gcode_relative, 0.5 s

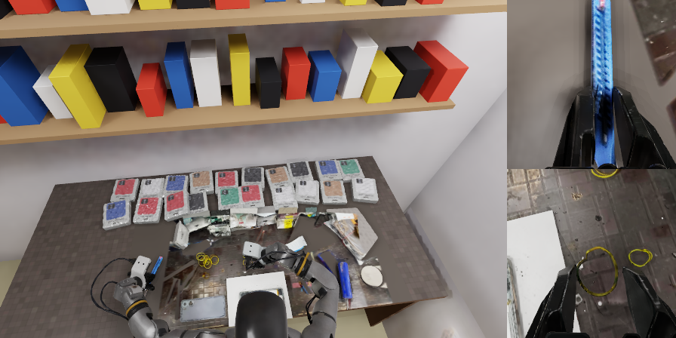R 297 51 62, 7 60 -79, 99 -12 -1, 35. L 250 432 16, 55 -13 -82, -22 -98 0, 14. Camera -84 19 1079, 64 2 -77, 3 -100 0

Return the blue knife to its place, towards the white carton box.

T1 G91 G1 X-3.4 Y118.5 Z-0.6 A1.6 B-0.1 C-9.2 S33.4
T2 G91 G1 X0.0 Y0.9 Z0.1 A0.2 B0.2 C-0.1 S0.0
